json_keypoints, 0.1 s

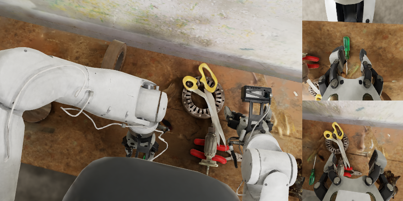R 406 -230 144, 68 9 -73, 12 -99 -2, 104. L 221 42 68, -48 -1 -88, -2 100 0, 43. Camera 183 -4 1022, 22 4 -97, 20 -98 0
{"right": {"points": [324.7, -241.2, 231.6, 398.7, -168.6, 145.0, 413.4, -291.6, 143.0]}, "left": {"points": [278.5, 43.0, 173.7, 220.1, 73.0, 68.5, 221.6, 10.2, 68.5]}}

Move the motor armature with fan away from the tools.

{"right": {"points": [299.0, -224.1, 228.8, 362.3, -158.3, 134.0, 375.7, -265.4, 130.2]}, "left": {"points": [272.7, 100.2, 211.0, 222.0, 128.3, 101.2, 227.4, 65.0, 100.9]}}
